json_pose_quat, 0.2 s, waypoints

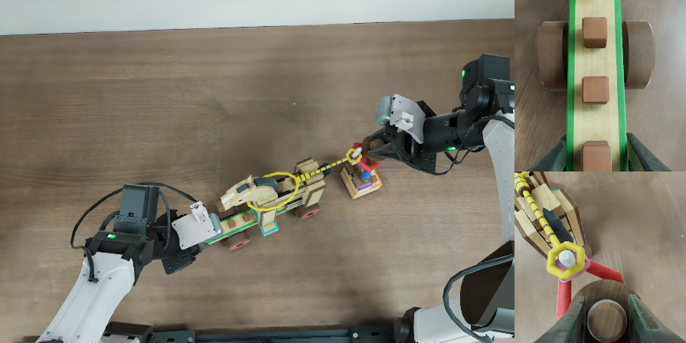R 327 -192 212, 17 68 -71, 97 -24 0, 24. L 205 137 55, 21 -52 -83, -93 -37 0, 31. Camera 29 31 896, 35 -1 -94, -3 -100 0
{"right": {"position": [0.327, -0.192, 0.212], "rotation": [0.235, -0.729, -0.568, -0.300], "gripper": 0.024}, "left": {"position": [0.205, 0.137, 0.055], "rotation": [0.165, 0.791, -0.536, 0.243], "gripper": 0.031}}

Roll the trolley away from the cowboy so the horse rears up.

{"right": {"rotation": [0.236, -0.729, -0.568, -0.301], "gripper": 0.000}, "left": {"position": [0.199, 0.143, 0.053], "rotation": [0.170, 0.789, -0.535, 0.250], "gripper": 0.000}}
